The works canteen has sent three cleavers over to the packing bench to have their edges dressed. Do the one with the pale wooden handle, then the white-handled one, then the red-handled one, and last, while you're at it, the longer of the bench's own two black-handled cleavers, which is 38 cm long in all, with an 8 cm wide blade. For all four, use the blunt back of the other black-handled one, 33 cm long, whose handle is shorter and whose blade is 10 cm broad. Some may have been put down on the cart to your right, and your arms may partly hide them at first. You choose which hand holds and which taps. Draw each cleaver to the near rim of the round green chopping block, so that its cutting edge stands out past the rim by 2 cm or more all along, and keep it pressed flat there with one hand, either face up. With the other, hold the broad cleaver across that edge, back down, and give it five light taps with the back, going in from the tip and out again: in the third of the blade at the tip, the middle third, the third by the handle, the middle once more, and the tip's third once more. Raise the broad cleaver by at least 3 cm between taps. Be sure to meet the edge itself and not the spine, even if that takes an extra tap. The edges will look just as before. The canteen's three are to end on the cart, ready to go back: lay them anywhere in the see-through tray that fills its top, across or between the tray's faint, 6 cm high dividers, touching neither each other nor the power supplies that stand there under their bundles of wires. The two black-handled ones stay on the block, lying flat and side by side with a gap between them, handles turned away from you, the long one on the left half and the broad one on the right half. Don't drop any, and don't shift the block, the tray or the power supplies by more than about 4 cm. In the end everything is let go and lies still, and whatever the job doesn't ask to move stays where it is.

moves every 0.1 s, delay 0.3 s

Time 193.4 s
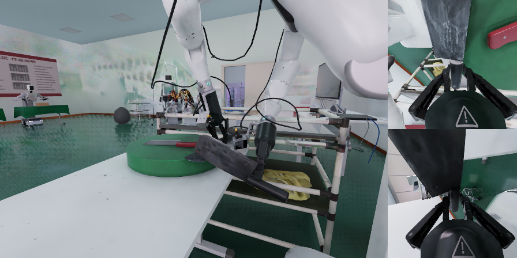C511 R547565374461549422516587546031e612470475 L533557455528594518420513558039e493435391

R500500500500500500490 L500501497
R500500500500500500490 L500502497
L500502497
L500501497
R497499500 L500501497
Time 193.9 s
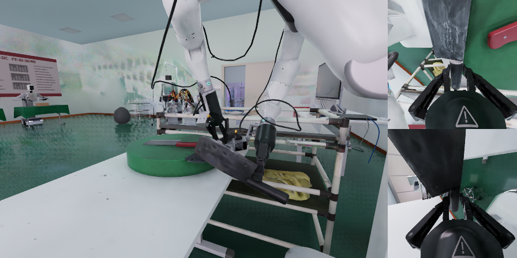C511 R547565373461548421515588546031e611471473 L533557455528594518420513558039e493435391

R498499500 L500501497
R498499500 L500501497
L500501497
L500501497
L500501497
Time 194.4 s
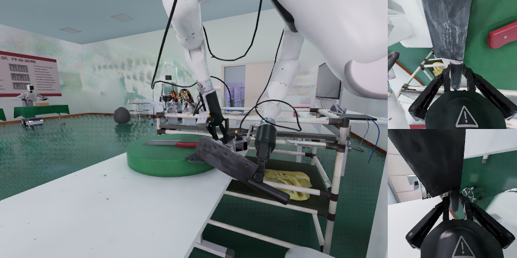C511 R548566373461548421516588546031e611470474 L533557455528594518420513558039e493435391

L500501497
R502490503 L500501497
R504479506 L500501497
R511476515 L500501497
R517479523 L500501497
R522491529 L500501497
R523501531 L500501497
R515504520 L500501497
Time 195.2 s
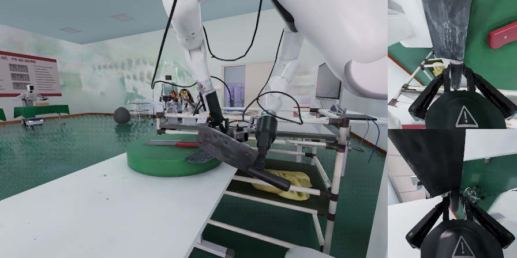C511 R550554377461547421516588544031e616467483 L533557455528594518420513558038e493435391

R510510512 L500501497
R509515509 L499501497
R508515508 L499501497
R503510501 L500501497
R500509498 L500501497
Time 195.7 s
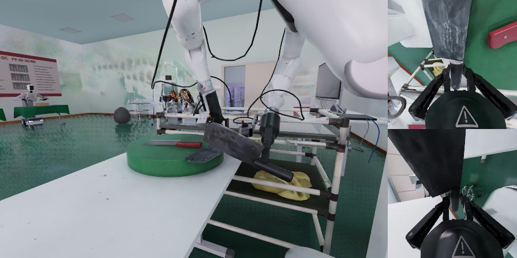C511 R557559387461548422516587546031e621464488 L533557455528594518420513558038e493435391

R500509497 L499501497
R500505497 L499501497
R500502497 L500501497
R500502498499500499490 L500501497
R501502499 L499501497
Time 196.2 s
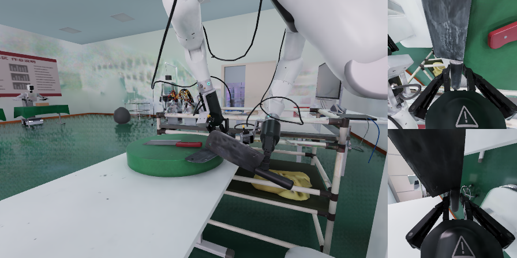C511 R558564388461548421516588546031e620467483 L533557455528594518420513558038e493435391

R500500500 L499501497
R500500500 L500501497
L500501497
L499501497
R502501501 L499501497
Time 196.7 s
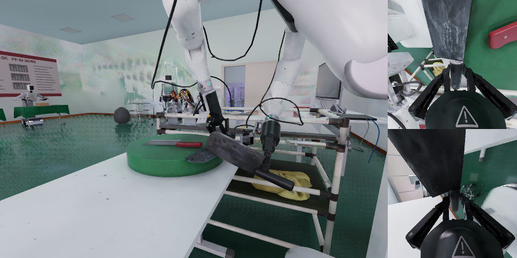C511 R557564387461547421517588544031e619467483 L533557455528594518420513558038e493435391

R502501500 L500501497
L500501497
L499501497
R503490503 L499501497
R505479506 L499501497
R511476515 L500501497
R516478522 L500501497
R522490527 L499501497
R523499529 L499501497
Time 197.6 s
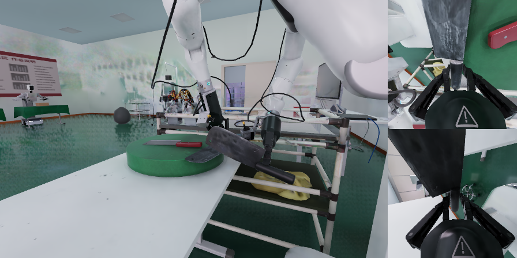C511 R559556389461547420516588544031e623464488 L533557455528594518420513558038e493435391

R514502518 L499501497
R508508511 L499501497
R507513508 L500501498
R507514508 L500501498
R501510501 L499501497
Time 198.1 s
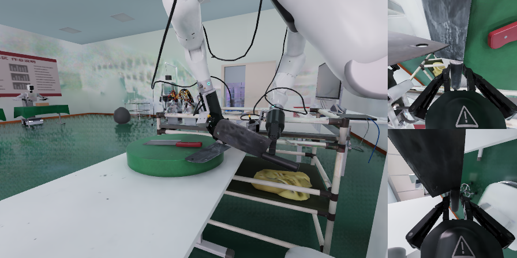C511 R568555400462548421516588545031e629459495 L533557455528594518420513558038e493435391

R497508497 L499501497
R497507496 L499501497
R498503496 L500501497
R498502497498501500490 L500501497
R497501498 L499501497
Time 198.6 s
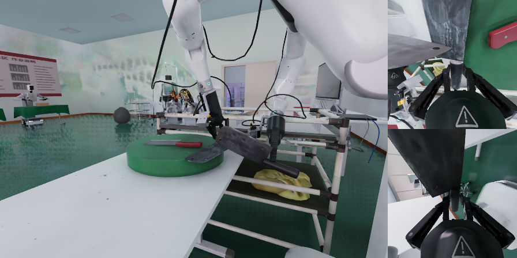C511 R570562402462548421517587546031e627462490 L533557455528594518420513558038e493435391

R497501497 L499501498
R498502498 L499501498
R500500500 L499501497
R500500500 L499501497
L499501497
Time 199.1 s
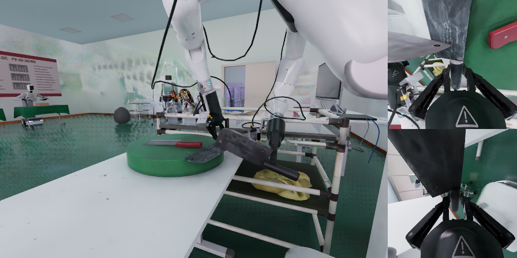C511 R570564402462547421517588544031e625464488 L533557455528594518420513558038e493435391

L499501498
L499501498
R496490497 L499501497
R494479494 L499501497
R492475489 L499501497
R490478487 L499501498
R483488481 L499501498
R479497477 L499501497
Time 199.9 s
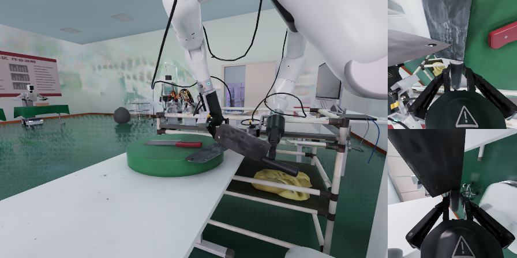C511 R567556398461546421518589543031e627462491 L533557455528594518420513558038e493435391

R487501484 L499501497
R489506486 L499501497
R492517489 L499501497
R490515488 L499501498
R493509489 L499501497
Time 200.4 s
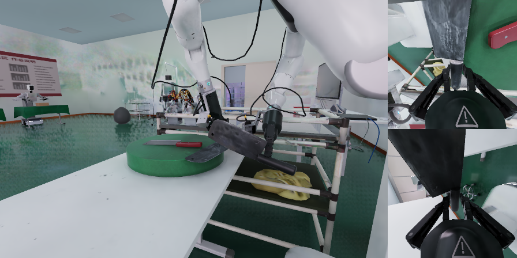C511 R560555390461548421518588544031e625462491 L533557455528594518420513558038e493435391

R497509494 L499501497
R499508497 L499501498
R499503497 L499501497
R498500496 L499501497
R498501497499499500490 L499501498
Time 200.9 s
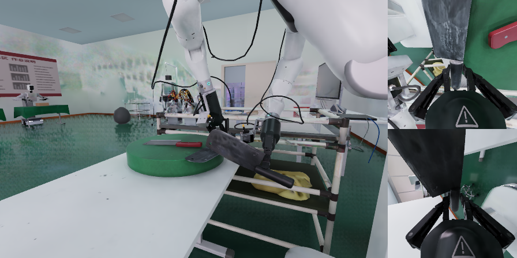C511 R558563388461548421518588545030e620466484 L533557455528594518420513558038e493435391

R499502498 L499501498
R498502499 L499501497
R500500500 L499501497
R500500500 L499501497
L499501498
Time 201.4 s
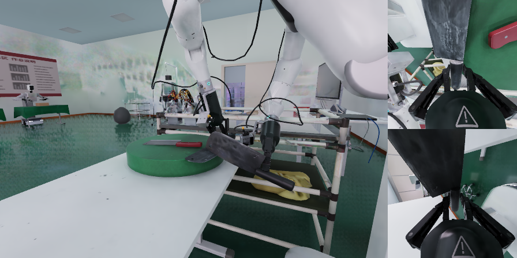C511 R558564387462547420517588544031e618468481 L533557455528594518420513558038e493435391

L499501498
L499501497
L499501497
R497489497 L499501498
R495479494 L499501498
R492475489 L499501497
R488478488 L499501497
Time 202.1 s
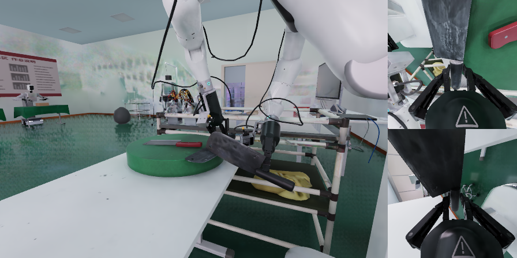C511 R557563386462547420518588543031e618467483 L533557455528594518420513558038e493435391

R482487481 L499501498
R479497477 L499501498
R487500484 L499501497
R491507488 L499501497
R492518491 L499501497
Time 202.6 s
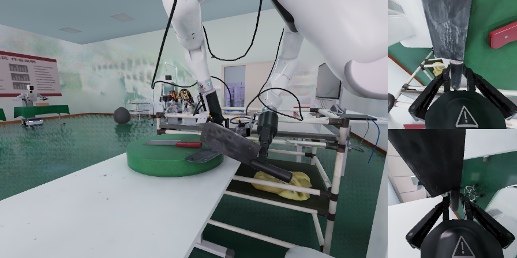C511 R550554378462547421518588544031e617466486 L533557455528594518420513558038e493435391

R491514488 L499501498
R494508488 L499501498
R497508494 L499501497
R499508497 L499501497
R498502497 L499501498
